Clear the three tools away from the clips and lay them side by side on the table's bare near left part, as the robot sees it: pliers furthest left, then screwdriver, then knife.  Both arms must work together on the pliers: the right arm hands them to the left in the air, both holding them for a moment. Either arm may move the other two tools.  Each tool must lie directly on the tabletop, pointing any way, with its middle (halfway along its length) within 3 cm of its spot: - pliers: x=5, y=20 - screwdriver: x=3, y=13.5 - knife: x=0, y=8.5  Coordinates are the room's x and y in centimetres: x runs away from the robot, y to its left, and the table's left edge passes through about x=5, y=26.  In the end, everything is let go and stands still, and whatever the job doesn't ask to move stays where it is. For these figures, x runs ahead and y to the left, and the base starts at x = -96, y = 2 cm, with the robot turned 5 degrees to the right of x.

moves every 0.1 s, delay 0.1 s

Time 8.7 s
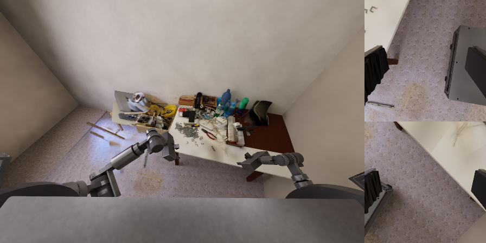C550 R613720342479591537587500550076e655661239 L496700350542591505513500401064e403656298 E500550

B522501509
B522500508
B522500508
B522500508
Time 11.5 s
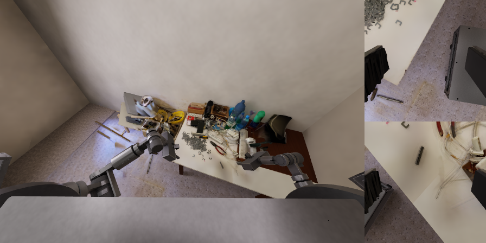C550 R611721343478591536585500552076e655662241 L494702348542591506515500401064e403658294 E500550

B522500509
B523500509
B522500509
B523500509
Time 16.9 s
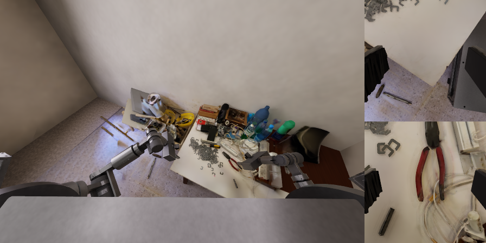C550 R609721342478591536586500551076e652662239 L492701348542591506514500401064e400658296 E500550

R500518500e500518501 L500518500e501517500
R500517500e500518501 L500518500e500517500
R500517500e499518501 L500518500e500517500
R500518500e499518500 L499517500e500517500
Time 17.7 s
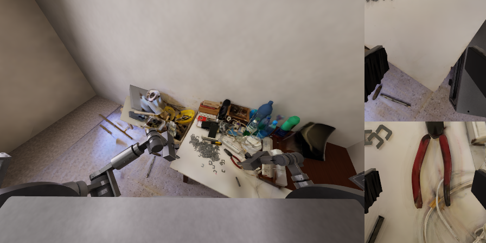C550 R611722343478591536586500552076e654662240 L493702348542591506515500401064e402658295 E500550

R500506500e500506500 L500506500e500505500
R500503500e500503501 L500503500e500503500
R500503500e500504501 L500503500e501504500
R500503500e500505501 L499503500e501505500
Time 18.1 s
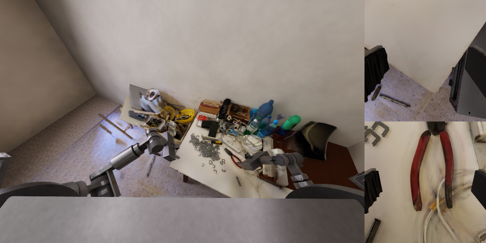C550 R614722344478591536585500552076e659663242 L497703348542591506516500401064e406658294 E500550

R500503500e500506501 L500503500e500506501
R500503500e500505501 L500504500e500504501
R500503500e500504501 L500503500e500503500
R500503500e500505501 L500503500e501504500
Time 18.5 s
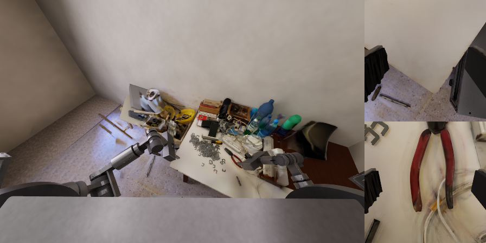C550 R614725344478591536586500552076e658665242 L497705349542591506515500401064e406661295 E500550

R500503500e500506501 L500503500e500505501
R500504500e500505501 L500504500e500504501
R500503500e500504500 L499503500e500503500
R500503500e500505501 L500503500e501504500
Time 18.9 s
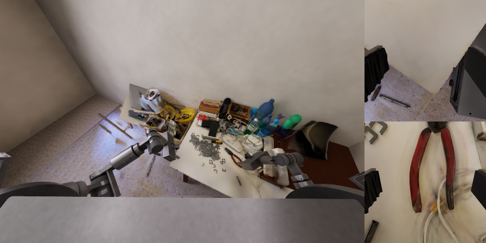C550 R614725344478591536586500552076e658665242 L497705349542591506515500401064e406661295 E500550

R500503500e500506501 L500503500e501505501
R500504500e500504501 L500504500e500504501
R500503500e500504501 L500503500e500503500
R500503500e500505501 L500503500e501504500
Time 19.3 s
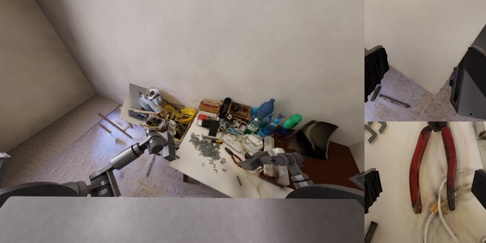C550 R614725344478591536586500552076e658665242 L497705349542591506515500401064e406661295 E500550

R500503500e500506501 L500503500e501505501
R501503500e500504501 L500504500e500504501
R500502500e500503501 L500502500e500502500
Re500503501 Le501502500
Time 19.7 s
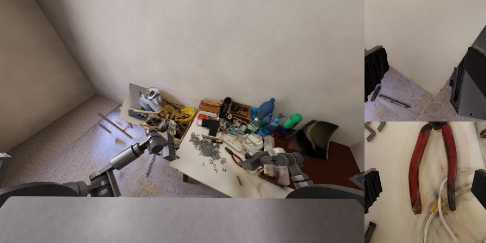C551 R607726335479591537586500550076e649667232 L490707342542591505513500401064e398663290 E500550

Re500503501 Le500502501
Re500503501 Le500502501
Re500503501 Le500502500
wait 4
R500504507
R500508513499501500500
R500515511
R499521509
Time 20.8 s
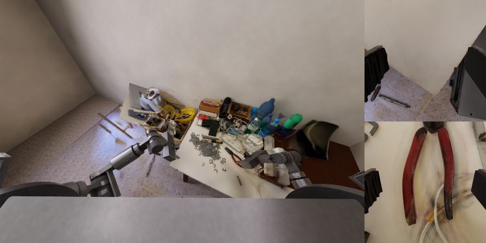C551 R607728338479591536587500550076e648668235 L490707342542591505513500401064e398663290 E500550

R499522504
R499520500
R500516499
R500512499
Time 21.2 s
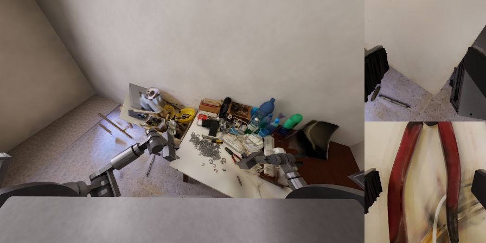C551 R607738340479591536587500549075e646669236 L490707342542591505513500401064e398663290 E500550

R500506499500500500460
R500502500500500500460
R500501500500500500460
R500501500500500500460
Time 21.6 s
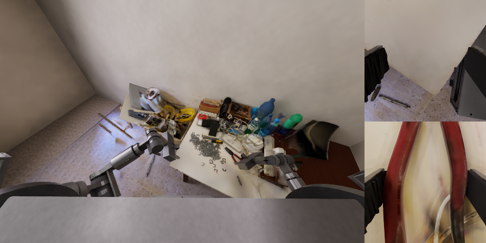C551 R607740340479591536587500549062e646669235 L490707342542591505513500401064e398663290 E500550

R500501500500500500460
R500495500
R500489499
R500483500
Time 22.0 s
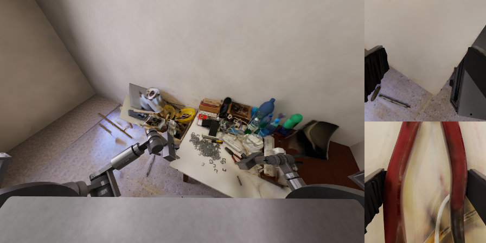C551 R607738340479591536587501550062e646669236 L490707342542591505513500401064e398663290 E500550

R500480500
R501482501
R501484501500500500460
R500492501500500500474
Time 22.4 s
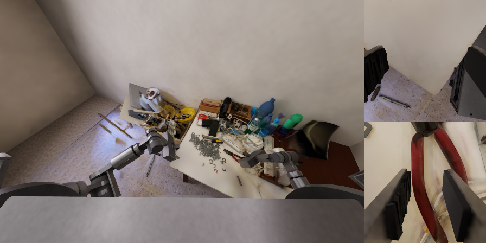C551 R607731340479591536587501550026e647669236 L490707342542591505513500401064e398663290 E500550

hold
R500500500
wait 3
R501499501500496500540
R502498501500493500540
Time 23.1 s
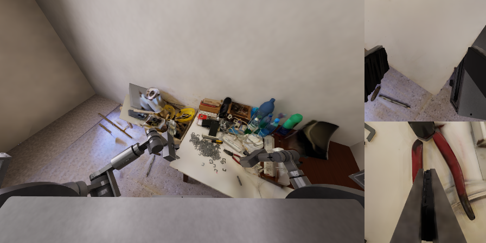C551 R607729340479591536587501550000e648669237 L490707342542591505513500401064e398663290 E500550

R505497502500490500540
R506496502500486500535
R506496503501486500518
R506496503501487500500
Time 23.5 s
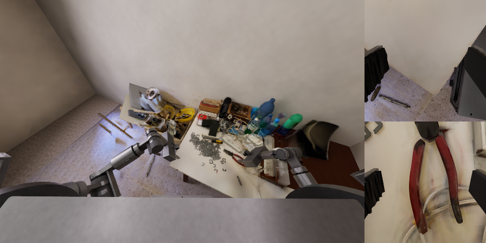C551 R608727341473591532577501563071e654667240 L490707342542591505513500401064e398663290 E500550

R505497502500490499500
R504498502500493499500
R501499501500496500500
hold
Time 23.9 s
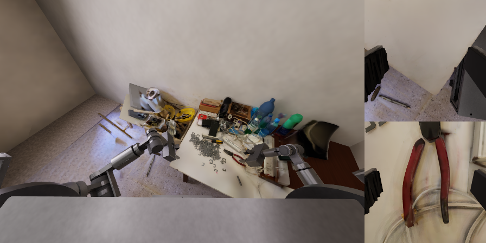C551 R610725342468591528566500575074e660665245 L490707342542591505513500401064e398663290 E500550

hold
hold
R501508500
R501515500
R501520499500501500500
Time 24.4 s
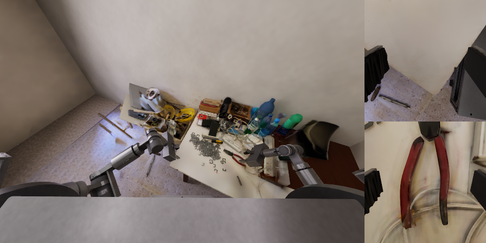C551 R611727342468591528566500575074e660665245 L490707342542591505513500401064e398663290 E500550

R501523499
R499521498
R499519499
R500515500
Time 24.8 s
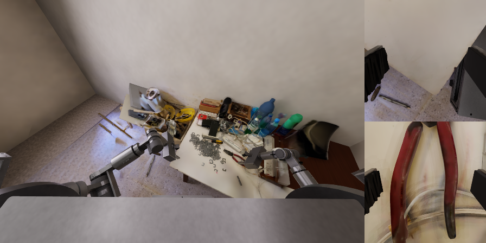C551 R611735342468591528567500575074e658665243 L490707342542591505513500401064e398663290 E500550

R500511499
R499505499500500501460
R499501500500500501460
R500501500500500500460
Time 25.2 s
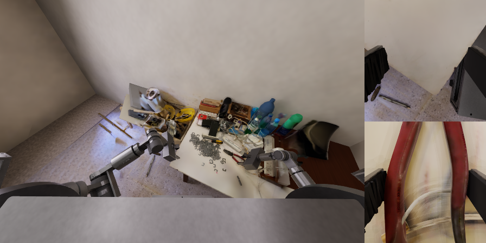C551 R611740341468591528566501575063e657666243 L490707342542591505513500401064e398663290 E500550

R500501500500500500460
R500501500500500500460
R500495500
R500489500
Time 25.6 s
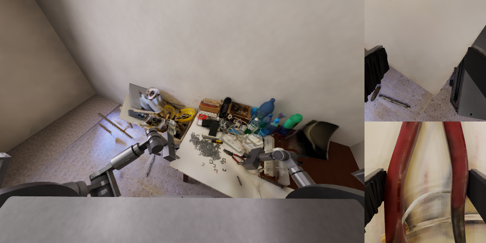C551 R611740342468590528566501575063e657666243 L490707342542591505513500401064e398663290 E500550

R500483500
R500480500
R501482501
R501484501
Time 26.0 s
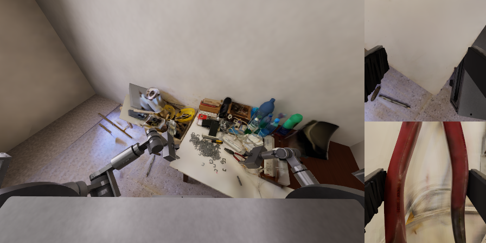C551 R611732341468591528566501575063e659665243 L490707342542591505513500401064e398663290 E500550

R500492500
hold
hold
hold
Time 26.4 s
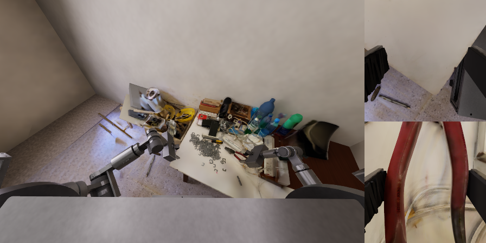C551 R611729341468591528566501575063e659665244 L490707342542591505513500401064e398662290 E500550

R494497500500498500490 L506501500
R489494500500496500490 L513502500500502500500
R481491500500495500490 L520502500500504500500
R475489499500495499490 L525501501500504500500
R469491499501492500490 L530501501500504500500
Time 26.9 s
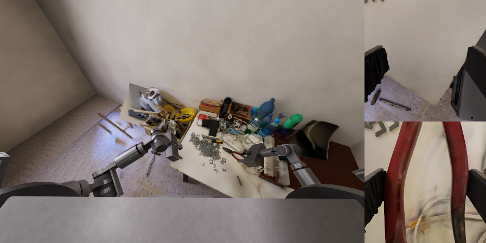C551 R605726341467591525562501579063e657666247 L497708342542591503510499400064e403660292 E500550

R464492500501489500490 L534501500500505500500
R458494499500486500490 L534501500500506500500
R452496499500484500490 L534501501500506500500e522481517
R450497499500485500490 L530501501500504500500e518481516
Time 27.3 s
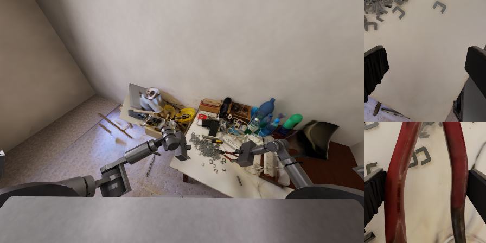C551 R588723341463591519546500589063e650669255 L511708342542591500502499400064e413654296 E500550

R448497499500485501490 L525501501500504500500
R449497499500485501490 L519500500500503500500
R451498499501486500490 L514500501
R456498499501487500490 L507501500
